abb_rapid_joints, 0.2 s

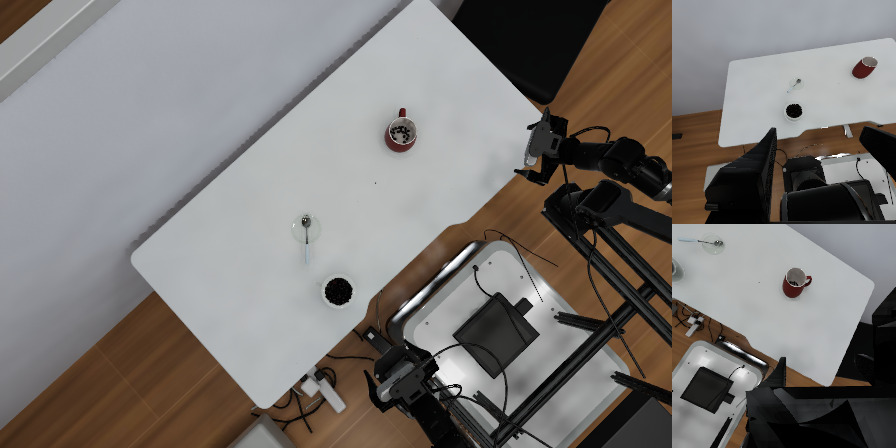R joints 7 49 -29 3 51 -27, 201 -271 297, 43 11 -89, 49 -86 14, 100. L joints 2 1 -28 -5 73 10, 89 294 360, 71 -5 -70, -12 -99 -5, 100. Camera 314 236 1364, 6 -6 -100, -68 -73 0
T_ROB_R: MoveAbsJ [7.1,49.4,-29.1,3.3,51.0,-27.4], vmax, fine, tool0;
T_ROB_R: g_MoveTo 99.8;
T_ROB_L: MoveAbsJ [2.3,1.3,-27.7,-5.5,73.5,9.7], vmax, fine, tool0;
T_ROB_L: g_MoveTo 99.8;

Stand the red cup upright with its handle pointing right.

T_ROB_R: MoveAbsJ [10.0,64.5,-35.3,4.0,46.2,-34.7], vmax, fine, tool0;
